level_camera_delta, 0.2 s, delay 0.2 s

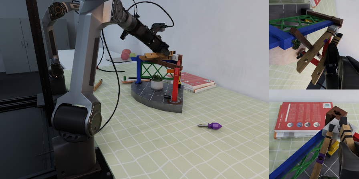R 148 126 843, 72 56 41, 49 0 -87, 9. L 29 55 948, 75 58 -31, 59 -80 -6, 0. Camera 337, 0 34 94, 100 0 0

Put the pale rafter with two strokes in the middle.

R500509500500500500491 L500500500500500500500
